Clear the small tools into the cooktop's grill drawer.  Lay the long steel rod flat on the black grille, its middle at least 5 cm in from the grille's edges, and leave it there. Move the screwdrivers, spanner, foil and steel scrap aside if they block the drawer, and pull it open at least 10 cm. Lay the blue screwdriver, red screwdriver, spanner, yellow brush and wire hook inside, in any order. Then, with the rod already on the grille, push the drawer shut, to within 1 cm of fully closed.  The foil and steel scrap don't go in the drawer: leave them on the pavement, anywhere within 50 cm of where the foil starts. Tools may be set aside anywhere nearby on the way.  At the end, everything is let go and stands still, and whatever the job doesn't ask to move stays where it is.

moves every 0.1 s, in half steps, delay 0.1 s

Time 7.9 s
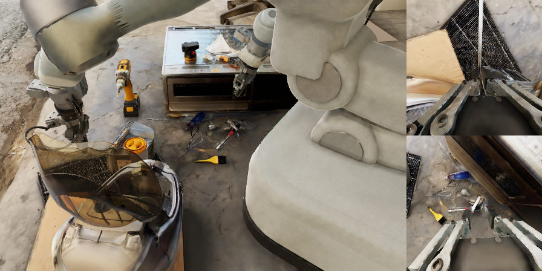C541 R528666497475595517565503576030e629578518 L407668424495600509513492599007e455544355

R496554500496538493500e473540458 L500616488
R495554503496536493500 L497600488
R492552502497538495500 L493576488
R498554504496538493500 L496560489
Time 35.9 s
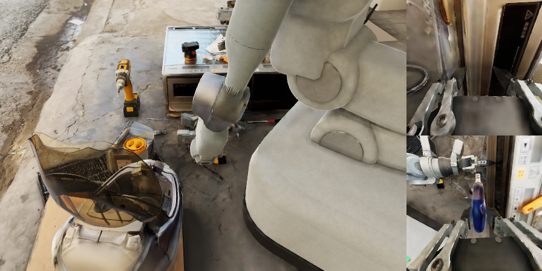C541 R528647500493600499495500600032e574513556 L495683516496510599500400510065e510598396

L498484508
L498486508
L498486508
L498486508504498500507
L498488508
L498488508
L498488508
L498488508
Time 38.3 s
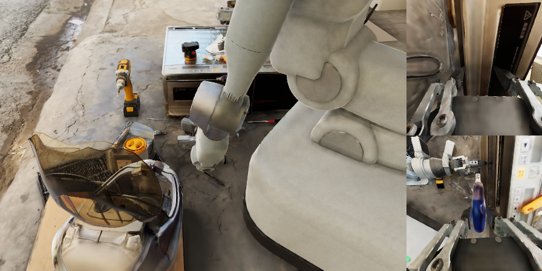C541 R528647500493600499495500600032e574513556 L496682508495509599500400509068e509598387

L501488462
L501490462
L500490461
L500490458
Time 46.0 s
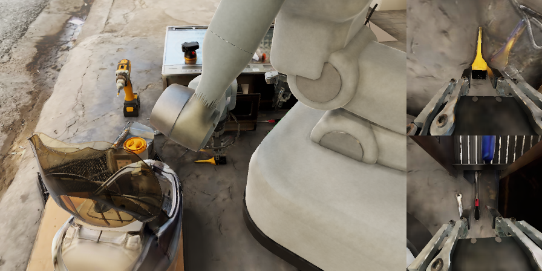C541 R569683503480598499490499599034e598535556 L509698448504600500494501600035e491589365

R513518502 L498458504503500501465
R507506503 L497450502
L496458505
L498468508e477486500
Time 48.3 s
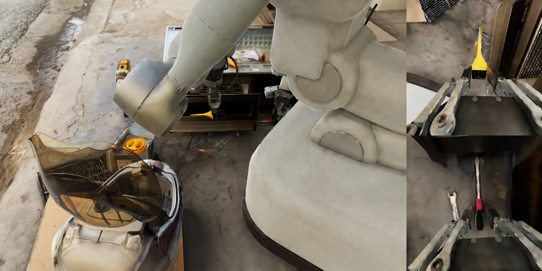C541 R569698503479598498494500600026e595548552 L506654461503599513495488599035e477579367

R497500499500500500478 L486468613512500500490
R525496499500500500484 L478492618508498502490e476492600
R552492501500500500485 L478500618505500501490e474484604
R557472501499500498484 L474508616507500503490
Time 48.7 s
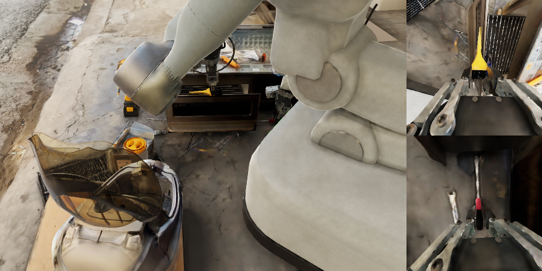C541 R571698503478598499493500600017e597547552 L505647483504598520496480598035e474579382

R534452498e553458510 L477514614507500503490
R509450499e546460510 L484554582
R499460498 L485588556502498499490e515506545
R495480499 L491620517e521514520
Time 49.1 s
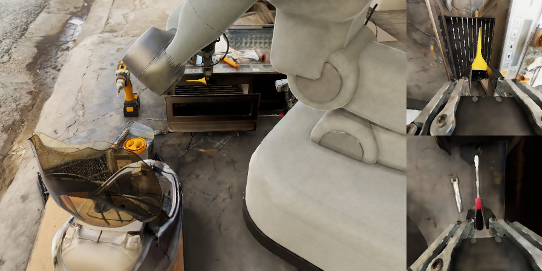C541 R578689503479598498493500600017e605541553 L501655506503597526496474597035e476580398

R497494499 L490626499
L498616492
L501604490
L500580493
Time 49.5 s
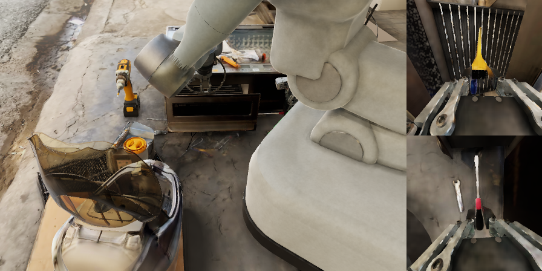C541 R578688503479598498493500600017e606539554 L500677507503597525496475597035e480583401

L500564493
L499542494
L501526495
L503514498498500501514
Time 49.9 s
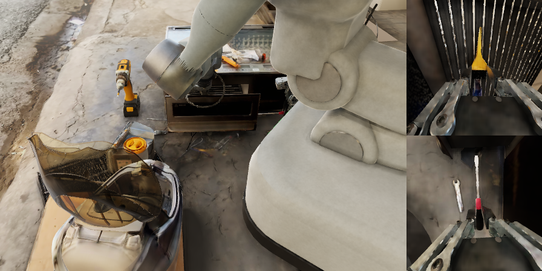C541 R578688503479598499493500600017e606539554 L499686506503597525496476597035e483585402

L504506500498500501511
L503504498500500500509
L502504496
L501504495
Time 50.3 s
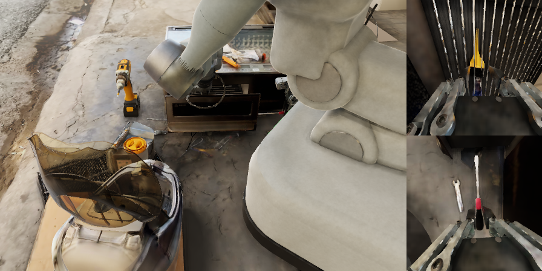C541 R578688503479598499493500600017e606539554 L500686506502597525496475597045e484585403

L502502496
hold
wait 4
L497470499
L496438498
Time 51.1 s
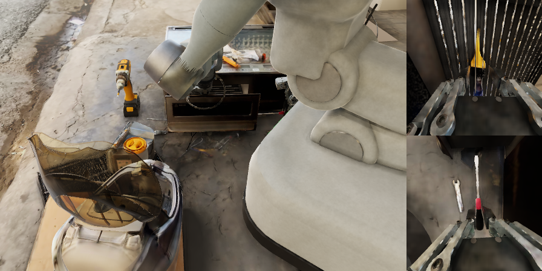C541 R578688503479598499493500600017e606539554 L500685504502597523496477597045e482584401

L492398507
L490376511
R498474489493502500490 L490368511
R495448480486502499490 L490368506
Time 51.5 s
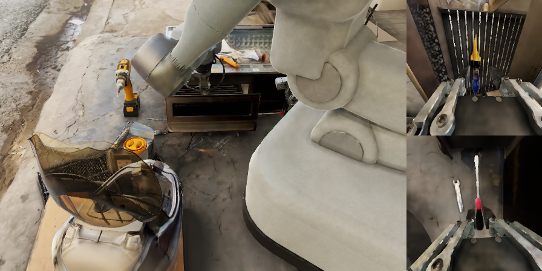C541 R578688503479598498493501600017e606538554 L499668503502597523496477597045e477581399

R457444479483502499490 L488400479502490496500
R421454482484502500490 L485426460503478493500
R389472490488502503490e486496504 L485464432501468490500
R386490493492502502490e471516501 L489482423502464487500
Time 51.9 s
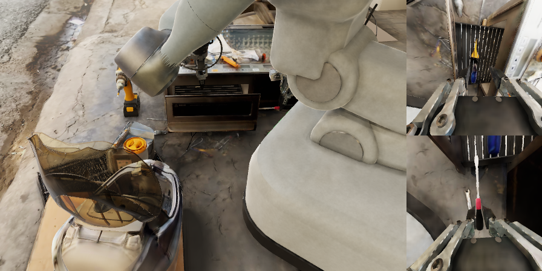C541 R569679498481597487495512599017e608532555 L495650497503597524484477596045e472577391

R384498497495502503490 L490496413501462486500e500496402
R389500497494500501490 L488496414502462487500e506494401
R388500500494500501490 L485502420502464487500
R383500503495500503490e453526496 L488508426502464487500
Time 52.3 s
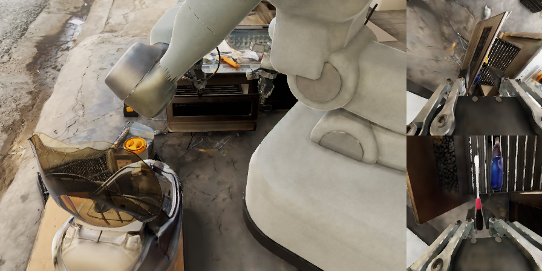C541 R547678496481596482496518598017e598536555 L493650479505597524457480588045e473577373

R402512503497500502490e460532491 L486526445500462488474
R417526501497502502490 L487540463500462488474
R456538501 L485560483501460486482e576546471
R480542505 L480574491499460487500e590558483
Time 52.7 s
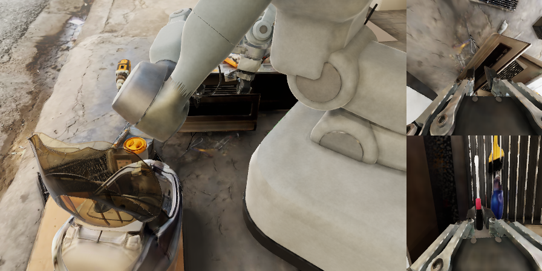C541 R529681496480596479495521598017e589541554 L490656469506596527434484573022e480580360

R498534504 L486582497499458487500
R497522502 L484582496499458487500
R498510501500502500514 L484584496498460485500
R497504499500500500511 L481584495499460487500e597548521
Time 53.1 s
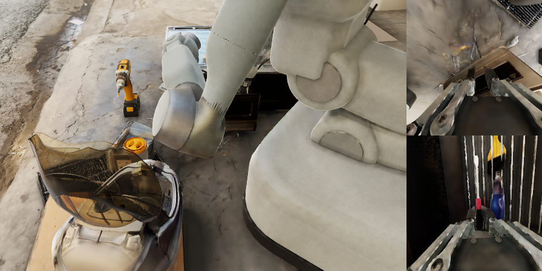C541 R528686496480596479495520598017e585545552 L487671469508596529415491552020e496589359

R497500499498500501509 L483574494498464489500e598544527
Re509504499 L495568491499468487500
L488548496499476491500
L489534497499484494500
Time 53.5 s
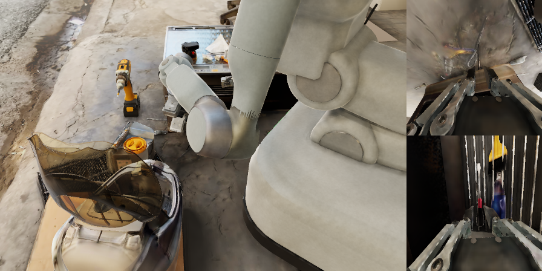C541 R527686496480595478495521598026e586545552 L485686468508595530404499529020e511596364

L494516501499492498500e528510516
L498506501e522508510
hold
hold
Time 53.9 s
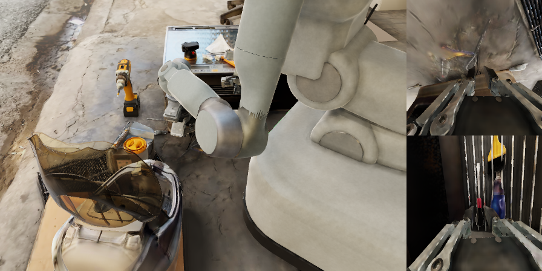C541 R528687496480596478495521598026e586545552 L484688468508595529404500526020e515597366

L497498502
hold
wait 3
R510474501 L505526513
R520448502 L512552523
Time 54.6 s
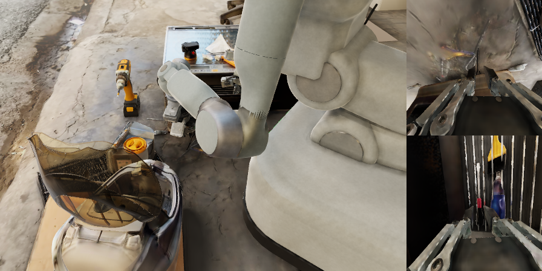C541 R528686496480596478496521598026e588544553 L484688469508595530403500526020e515598366

R550442505504498500500 L512554516
R578450505508496502500 L507544508
R604474503510496501500e588474503 L500526504e513506518
R608490501512496500500e587486494 L502516503e513504513
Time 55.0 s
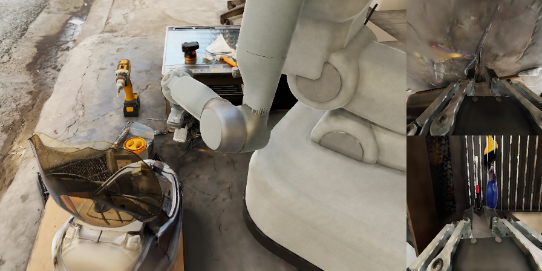C541 R542676500479597484493515599026e601537555 L486697473508595530404500526020e517599372

R611498499512496500500 L500510500500498500488
R609498500512494500500 L500508496500498500488
R604518482511494498500 L501504497500500500492
R593534461509496499500
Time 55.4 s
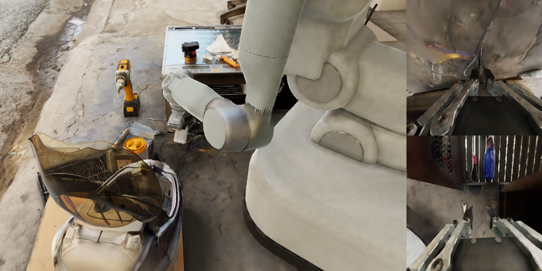C541 R563677501479598494489504599026e613536553 L486698473508595530403500526007e519600373

R566544442506498499500e501556483 L499502498500500500493
R542548438503498498500e489568481 L499502498500500500493
R517538450 L500492481
R513528467500498500500 L502482464
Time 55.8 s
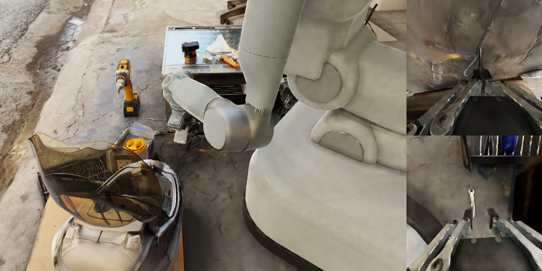C541 R572685492479598496488501599026e613544551 L486698472508595530403500526002e519599372

R505514485 L501486448
R499504494 L502494445
L503498442
L503498442
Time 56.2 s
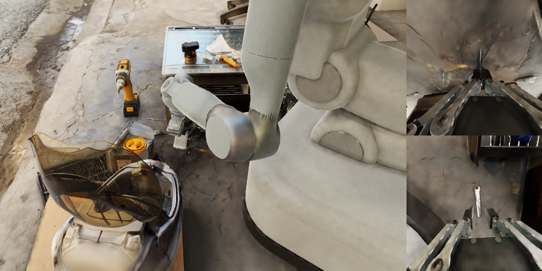C541 R574687489480598497487501599026e611548549 L486697463508595530403500526002e520598364

L501498443e527492460
L501498443e531490463
L504480456
L501460467
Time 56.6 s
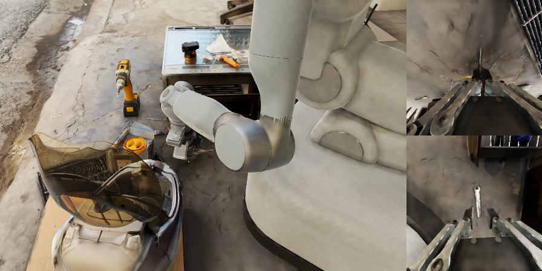C541 R573687489480598496487501599026e611548549 L487696450508595530403500526002e525596355

L498456485
L499462494e519498493
L499480498e518502503
L500490504
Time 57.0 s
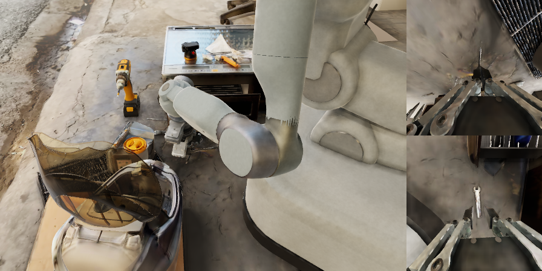C541 R573687489480598496487501599026e611548549 L487690448508595530403500526002e526594351

hold
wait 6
R495526499500498500500 L501480506500510500498
R487552498500494500500 L503460512501522502498
R493552500 L496438524503532505498
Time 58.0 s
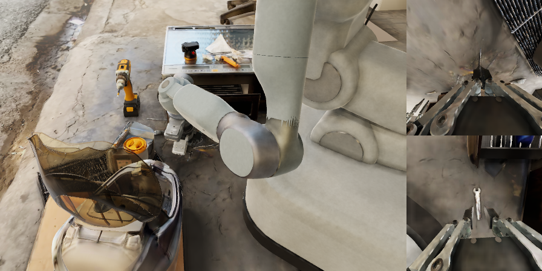C541 R572690488479598496486501599026e609550549 L488687448510595530405501530003e525594351

R499542503 L498426527506538506498e458494500
R502528499 L497420530506542506498e453494503
R501516497e504514491 L499420529505540504498
R503508498500500500490e509508495 L494420529506540506498
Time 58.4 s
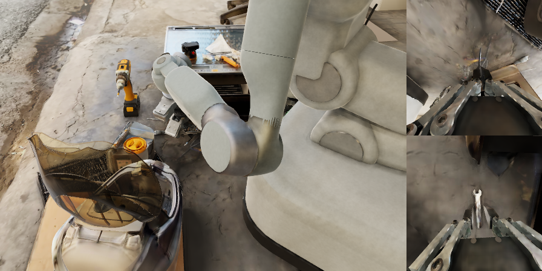C541 R570698489479598496484500599026e605555547 L488672453516594529416498554003e516592350

R506504499502500499490 L497420530506540506498
R507502500502500499477 L498424532506542506498e407472509
R505502497499500498482 L499426533506542506498e401466513
R505490497499500498489 L494438541504542507498
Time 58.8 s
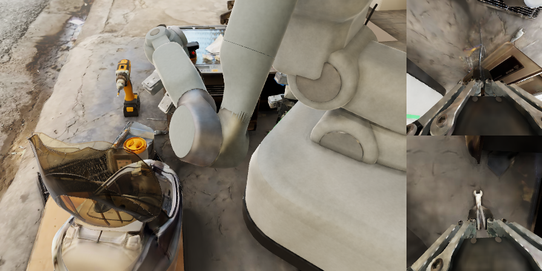C541 R570698489479598497485500599012e607555547 L488655459522594526437493578003e499589355

R503478498499500498489 L499448557505540504498
R502462496500500500489 L498468585505540504498e425486585
R503452493 L497486604505540504498e422482607
R504460491 L492498615504540507498
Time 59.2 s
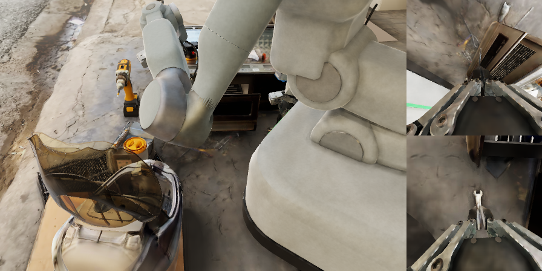C541 R570693488479598497485500599012e608553548 L489648472527593524459489591003e487586366

R500472493 L494504615503540505498
R501486497e516492500 L495510608502538503498e454468626
R503494501e513496499 L492516600502538503498e454456618
R504498500 L486556569500524507498
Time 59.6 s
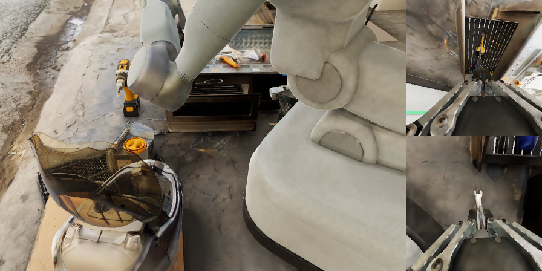C541 R570689488479598497484500599012e611550549 L490648495531593519487484598003e478583390

R503500498 L491592547498510504498
R503500498 L497622511
R503500498 L497624499e511502526
L501616490e508500521
